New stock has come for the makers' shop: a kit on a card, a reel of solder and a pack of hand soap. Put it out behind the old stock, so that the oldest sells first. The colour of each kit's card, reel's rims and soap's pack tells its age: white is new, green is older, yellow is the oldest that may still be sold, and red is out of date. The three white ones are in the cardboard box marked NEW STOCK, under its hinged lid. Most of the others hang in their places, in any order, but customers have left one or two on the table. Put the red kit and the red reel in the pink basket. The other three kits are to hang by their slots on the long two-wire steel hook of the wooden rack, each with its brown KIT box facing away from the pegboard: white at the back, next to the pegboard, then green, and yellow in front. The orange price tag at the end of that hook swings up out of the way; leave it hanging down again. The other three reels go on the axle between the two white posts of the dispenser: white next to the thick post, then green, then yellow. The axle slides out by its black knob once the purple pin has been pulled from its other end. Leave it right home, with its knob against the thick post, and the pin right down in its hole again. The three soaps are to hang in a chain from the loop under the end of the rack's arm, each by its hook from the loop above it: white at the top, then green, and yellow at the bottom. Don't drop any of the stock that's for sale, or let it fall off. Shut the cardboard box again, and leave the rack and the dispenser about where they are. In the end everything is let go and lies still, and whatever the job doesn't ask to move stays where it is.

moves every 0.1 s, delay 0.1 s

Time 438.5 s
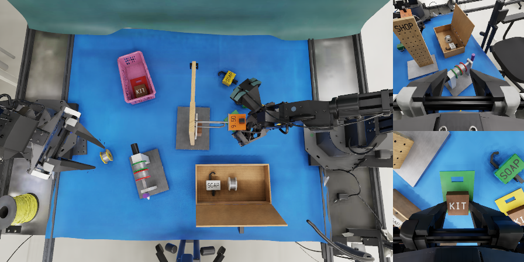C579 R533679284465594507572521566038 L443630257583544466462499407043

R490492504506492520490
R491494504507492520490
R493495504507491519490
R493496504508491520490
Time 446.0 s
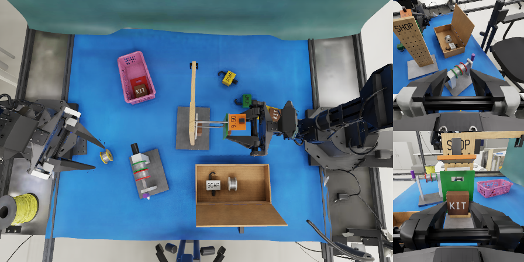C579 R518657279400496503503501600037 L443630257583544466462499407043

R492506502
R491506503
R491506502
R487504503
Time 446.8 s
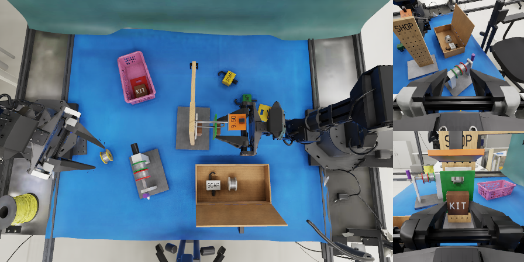C579 R510659280400497503503500600037 L443630257583544466462499407043

R487501503
R488500503
R488500503
R489501503
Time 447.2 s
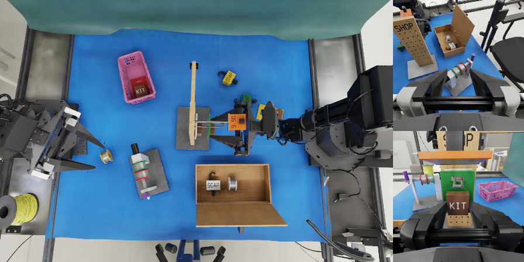C579 R507659280400497503503500600037 L443630257583544466462499407043

R491501503
R493501503
R495502503
R497502503
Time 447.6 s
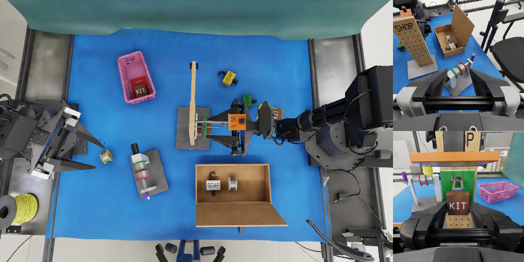C579 R505659280400497503503500600037 L443630257583544466462499407043

R498502503
R498502501
R497502501
R497502500
R497501500
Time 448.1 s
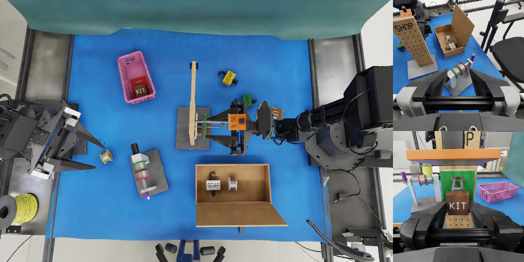C579 R505659280400497504504500600037 L443630257583544466462499407043

R498502500
R498501500
R498501500
R498501500
R498501500
R498502501
R498502501
R498501501
R498501500
R498501500
R498501500
R498501501
R498501500
R498501500
R498501501
R498501500
R498501500
R498501500
R498501500
R498501501
R498501501
R499501500
R499502500
R499501500500499500514
R498501500500499500514
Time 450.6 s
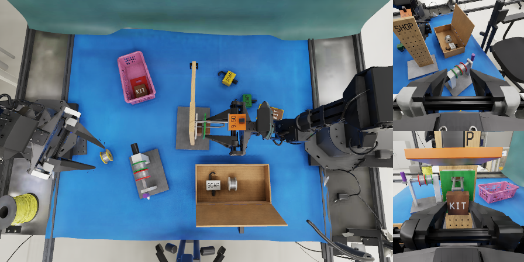C579 R505659280400497504504500600040 L443630257583544466462499407043

R498501501500500500511
R499502502
R499501502
R499501502
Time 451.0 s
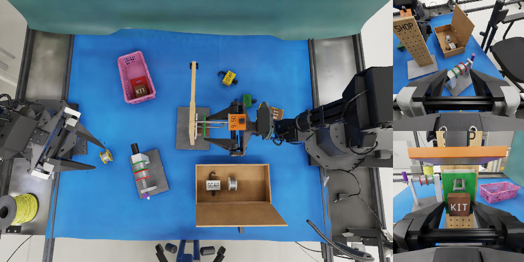C579 R504659280400497503503500600051 L443630257583544466462499407043

R499501502
R499501502
R499501502
R499501502
R499501502
R499501502
R499501502
R499501502
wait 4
R511501501500500499500
R522501499500500498500
R528505495500502492500
R528506492500504486500
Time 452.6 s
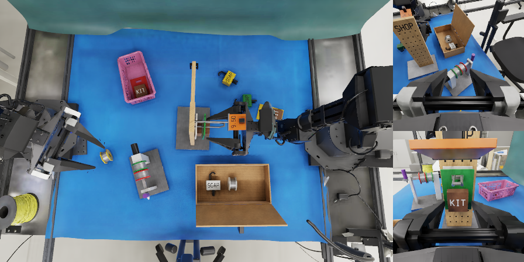C579 R509660281400500505505500600051 L443630257583544466462499407043

R525511491499504482500
R524514494497504480500
R525516502496504479500
R526517506496503479500
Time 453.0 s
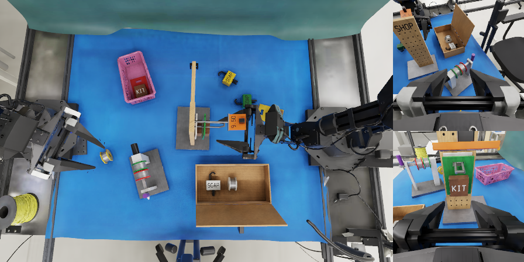C579 R516664279403522510510501599051 L443630257583544466462499407043

R527518511496502479500
R528518515496502479500
R530518517496502479500
R531519514496502478500
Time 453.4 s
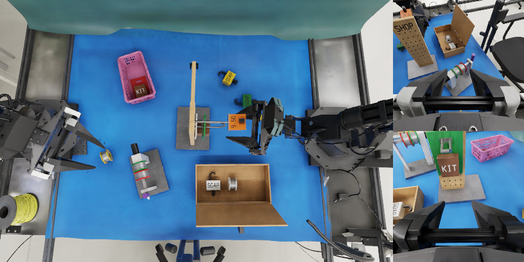C579 R524669284411545511514503599051 L443630257583544466462499407043

R531519511497502478500
R531519508497502478500
R529517506497503479500
R527515506498503479500
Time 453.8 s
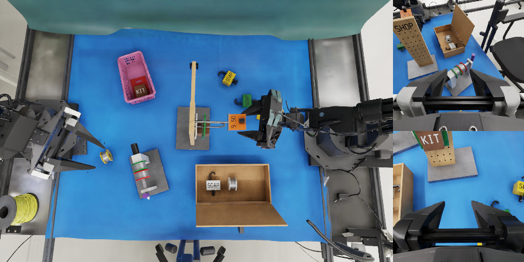C579 R535676287427567511517503598051 L443630257583544466462499407043

R524510507498504479500
R522508508498504479500
R521505510497504480500
R520504510497503481500
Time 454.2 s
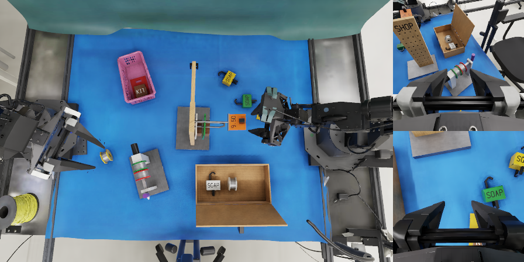C579 R544680290447584512522499598051 L443630257583544466462499407043

R520501511496503482500
R521500512496503482500
R523498512495502482500
R524498511495502482500
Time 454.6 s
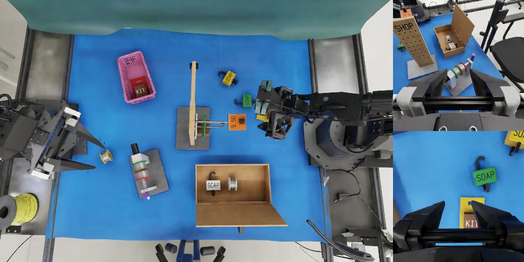C579 R552681294468594510525498597051 L443630257583544466462499407043

R523496510495502483500
R520496507495501485500
R517497506496501488500
R509498504498500492500
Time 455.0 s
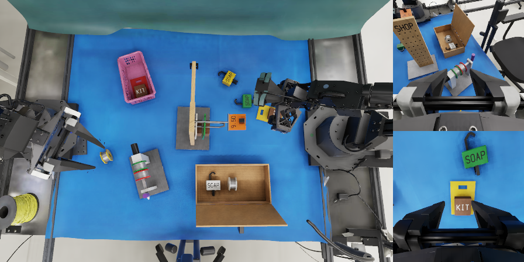C579 R560679297485599505527499596051 L443630257583544466462499407043

R508498502498500493500
R507497502498500494500
R508497502498500494500
R507497503498500494500
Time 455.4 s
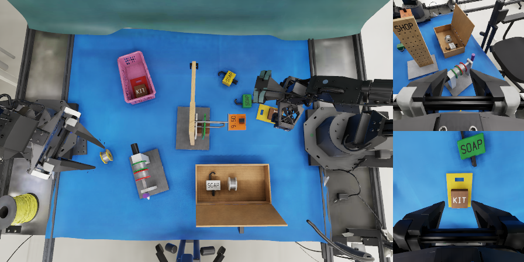C579 R563679298492600503528499596051 L443630257583544466462499407043

R508498503498500494500
R508498502498500494500
R506498501499500495500
R502498501500500497500
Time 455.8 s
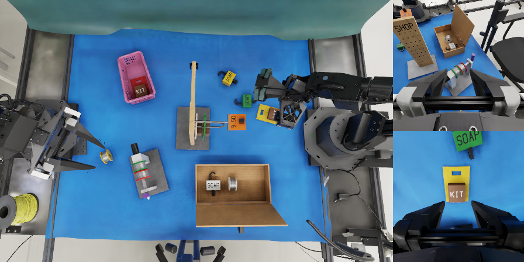C579 R566678298498600501528499596051 L443630257583544466462499407043

hold
hold
hold
hold
hold
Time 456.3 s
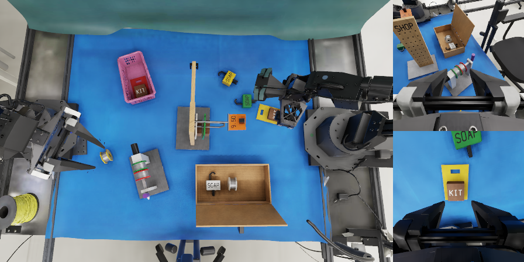C579 R566678298499600501528499596051 L443630257583544466462499407043

hold
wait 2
R500510497
R500518495499499501500
R502518495
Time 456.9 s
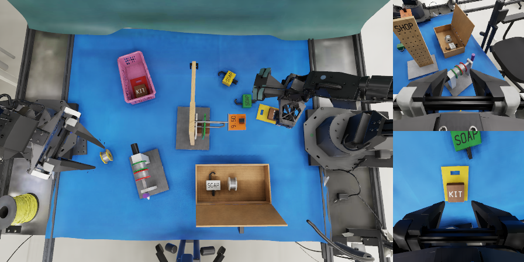C579 R564680298498600502528499596051 L443630257583544466462499407043

R504517495
R505517495
R505517495499500500500
R505513495
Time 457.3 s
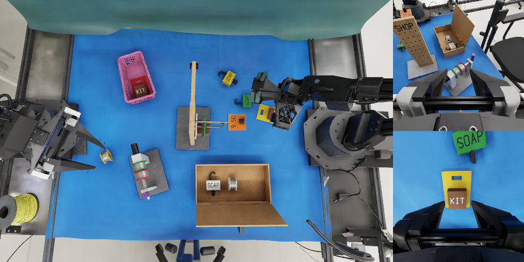C579 R564684298497600501529500596051 L443630257583544466462499407043

R506511496
R506511496
R506512496
R506512496
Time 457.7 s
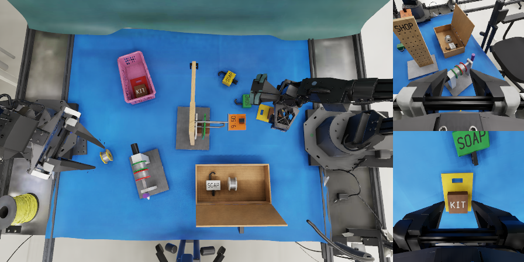C579 R564687298496600501529500596051 L443630257583544466462499407043

R506509496
R506506496
R506504496
R506503497
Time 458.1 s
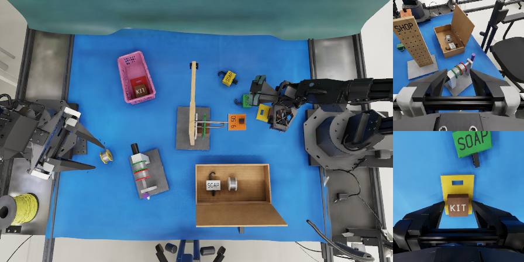C579 R564689298496600501529500596051 L443630257583544466462499407043

R505503498
R506503498
R505502498
R505502498
R505502498
R505502498
R505502498
R505502498
R504502498
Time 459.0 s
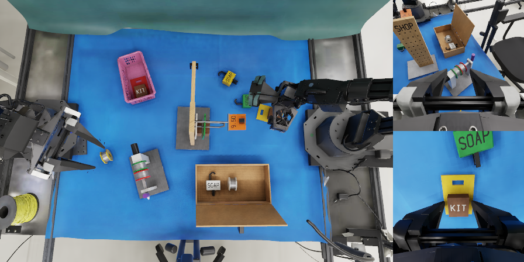C579 R564689297497600501528500596051 L443630257583544466462499407043

R504502499
R503501499
R502501500
R502501500
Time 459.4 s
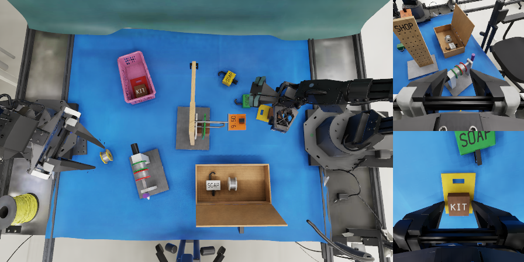C579 R565689297498600500528500596051 L443630257583544466462499407043

hold
hold
R502501500
R502501500
R502501500
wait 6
R500500500500501500492
R500500500500501500492
R500500500500500500484
R500500500500500500484
R500500500500501500484
